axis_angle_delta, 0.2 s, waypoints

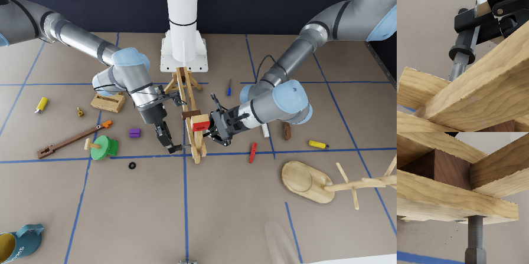R 615 -51 149, 65 34 -68, 70 10 71, 18. L 568 75 148, -5 -58 -81, -89 -34 30, 0. Camera 807 5 703, -41 7 -91, 6 100 5

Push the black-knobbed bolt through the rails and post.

right position: -0.1 1.0 0.1; gripper: 0.0
left position: 0.0 0.0 0.0; rotation: -0.49 0.52 -0.70 0.1; gripper: 0.0
